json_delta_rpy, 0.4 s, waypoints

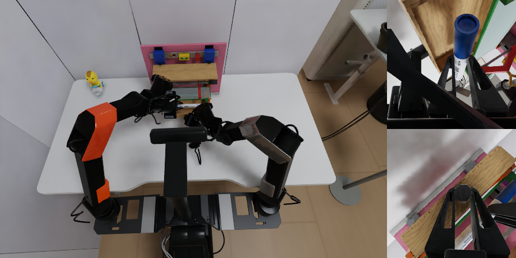R 318 -16 75, 64 55 -54, -1 71 70, 16. L 358 7 118, 45 -52 -72, 84 -2 54, 15. Camera -147 -32 806, 49 -1 -87, -5 -100 -1

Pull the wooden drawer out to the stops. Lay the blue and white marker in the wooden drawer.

{"right": {"position": {"x": -0.2, "y": 0.3, "z": 0.1}, "rotation": {"roll": 0.1, "pitch": 0.0, "yaw": 0.2}, "grip": 0.04}, "left": {"position": {"x": -0.2, "y": -4.0, "z": -2.0}, "rotation": {"roll": -0.2, "pitch": -0.3, "yaw": 0.1}, "grip": 0.00}}
